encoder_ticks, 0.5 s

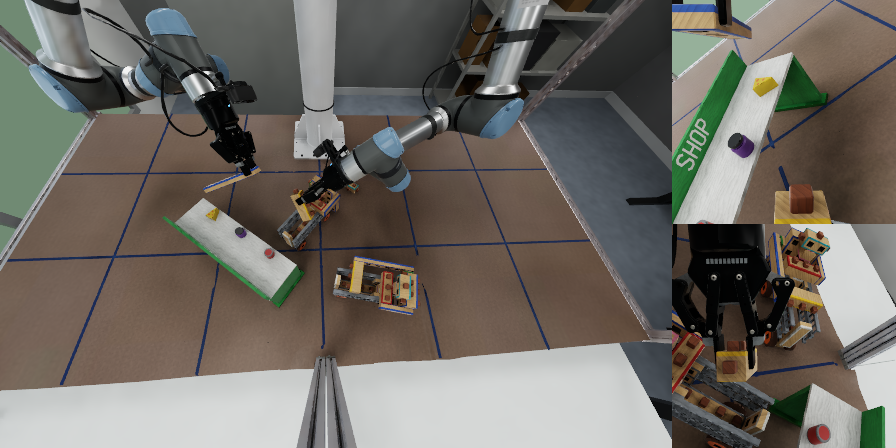R joints 37 -74 131 -73 88 -11, 479 -189 358, 60 35 -72, 80 -28 53, 32. L joints -39 -135 -79 -154 -120 31, 509 -61 250, 12 -78 -62, -80 29 -52, 32. Camera 857 1 809, -41 7 -91, 6 100 5
2469,1210,3541,1212,3054,1920,32,1607,508,1144,296,682,2404,32

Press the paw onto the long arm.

2419,1222,3508,1234,3006,1934,0,1607,508,1144,296,682,2404,0
